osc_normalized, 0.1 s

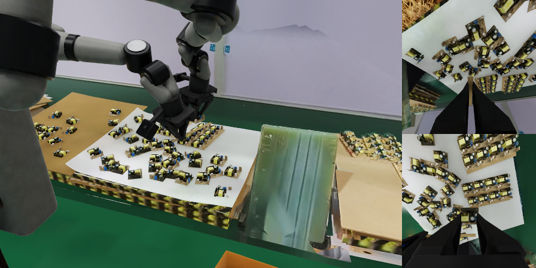R 468 -217 115, 7 15 -99, 90 -44 -1, 29. L 346 -218 106, 24 -11 -96, 43 90 0, 6. Camera -343 -499 522, 83 27 -48, 31 -95 0

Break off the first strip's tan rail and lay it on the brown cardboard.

[0.002, 0.002, 0.001, 0.000, 0.000, 0.000, 1.00, 0.012, 0.003, 0.004, 0.004, -0.016, -0.014, 1.00]
